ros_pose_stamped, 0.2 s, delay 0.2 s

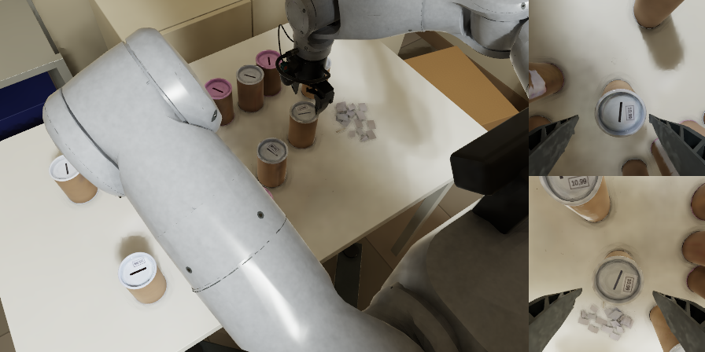R 517 -170 139, 0 -1 -100, 100 0 0, 81. L 480 173 139, 0 0 -100, 51 86 0, 82. Camera 8 273 852, 46 -29 -84, -54 -84 0
right_pose: {position: {x: 0.5167, y: -0.1700, z: 0.1392}, orientation: {x: 0.707, y: 0.707, z: -0.002, w: 0.002}}
right_gripper: {position: 0.0813}
left_pose: {position: {x: 0.4801, y: 0.1734, z: 0.1392}, orientation: {x: 0.263, y: 0.965, z: 0.001, w: 0.000}}
left_gripper: {position: 0.0817}

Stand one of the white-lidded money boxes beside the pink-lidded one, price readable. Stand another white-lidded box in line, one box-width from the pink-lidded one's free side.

right_pose: {position: {x: 0.5164, y: -0.1700, z: 0.1391}, orientation: {x: 0.706, y: 0.708, z: -0.002, w: 0.002}}
right_gripper: {position: 0.0826}
left_pose: {position: {x: 0.4849, y: 0.1778, z: 0.1397}, orientation: {x: 0.262, y: 0.965, z: 0.000, w: 0.001}}
left_gripper: {position: 0.0826}
